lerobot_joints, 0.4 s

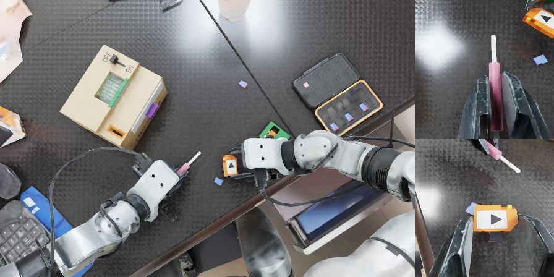R joints -35 -74 80 0 46 -23 27, 211 -119 38, 22 78 -58, 96 -28 -1, 39. L joints -53 56 -85 -21 -58 13 9, 234 -17 37, 34 -74 -59, -91 -42 0, 10. Camera 142 -47 720, 19 -6 -98, -35 -94 -1
{"right_j1.pos": -35.4, "right_j2.pos": -73.8, "right_j3.pos": 79.6, "right_j4.pos": 0.0, "right_j5.pos": 46.2, "right_j6.pos": -23.2, "right_j7.pos": 27.0, "right_grip.pos": 48, "left_j1.pos": -53.5, "left_j2.pos": 56.0, "left_j3.pos": -85.5, "left_j4.pos": -21.2, "left_j5.pos": -57.9, "left_j6.pos": 12.8, "left_j7.pos": 9.1, "left_grip.pos": 12}

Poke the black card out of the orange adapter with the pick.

{"right_j1.pos": -32.5, "right_j2.pos": -67.5, "right_j3.pos": 78.5, "right_j4.pos": -20.9, "right_j5.pos": 58.1, "right_j6.pos": -5.7, "right_j7.pos": -18.3, "right_grip.pos": 0, "left_j1.pos": -49.2, "left_j2.pos": 51.8, "left_j3.pos": -82.2, "left_j4.pos": -13.5, "left_j5.pos": -62.6, "left_j6.pos": 10.6, "left_j7.pos": 18.5, "left_grip.pos": 0}
